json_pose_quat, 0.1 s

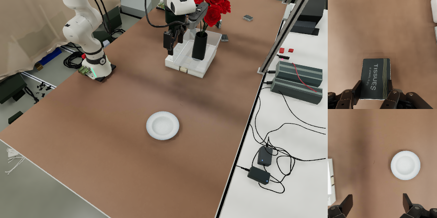R 586 -579 426, 3 -1 -100, 0 -100 1, 88. L 380 174 65, -4 -8 -100, -19 -98 9, 48. Camera 855 -1141 872, -30 50 -81, 87 49 -2
{"right": {"position": [0.586, -0.579, 0.426], "rotation": [0.003, 1.000, 0.003, 0.014], "gripper": 0.088}, "left": {"position": [0.380, 0.174, 0.065], "rotation": [0.044, 0.995, -0.094, -0.015], "gripper": 0.048}}

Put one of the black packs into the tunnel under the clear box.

{"left": {"position": [0.408, 0.166, 0.056], "rotation": [0.100, 0.970, -0.221, 0.010], "gripper": 0.049}}
